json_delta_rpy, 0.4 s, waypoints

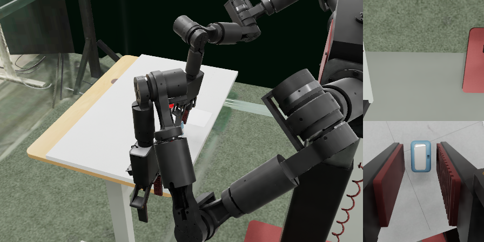R 448 32 58, 19 -7 -98, -34 -94 0, 25. L 365 478 122, -3 3 -100, 0 -100 -3, 86. Camera 62 1068 915, 27 -74 -61, -94 -35 0

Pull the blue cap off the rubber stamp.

{"right": {"position": {"x": 1.3, "y": 0.4, "z": 5.6}, "rotation": {"roll": 0.0, "pitch": 0.0, "yaw": 3.0}, "grip": 0.11}, "left": {"rotation": {"roll": 0.1, "pitch": 0.1, "yaw": 0.0}}}
